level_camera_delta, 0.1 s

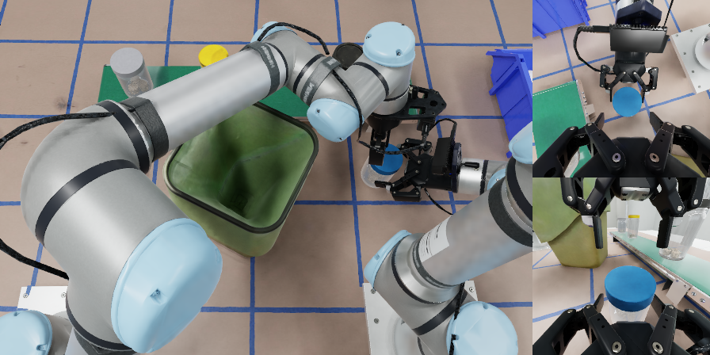R 288 868 386, -84 45 30, 34 0 94, 88. L 268 783 398, 22 97 -8, -28 -1 -96, 88. Camera 926, 2 93 38, 100 -3 0

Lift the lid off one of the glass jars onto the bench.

L513508489501506499500
